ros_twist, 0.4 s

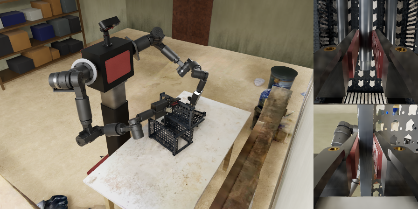R 481 3 346, 18 98 -12, -2 -12 -99, 15. L 426 302 52, -26 -2 -97, -5 100 -1, 17. Camera 1064 -1096 1165, -46 68 -56, 83 56 0

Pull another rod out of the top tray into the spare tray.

right_twist: {linear: {x: 0.000, y: 0.000, z: 0.000}, angular: {x: 0.00, y: 0.00, z: 0.00}}
right_gripper: {position: 0.000}
left_twist: {linear: {x: -0.004, y: 0.002, z: -0.039}, angular: {x: 0.00, y: 0.01, z: 0.00}}
left_gripper: {position: 0.011}
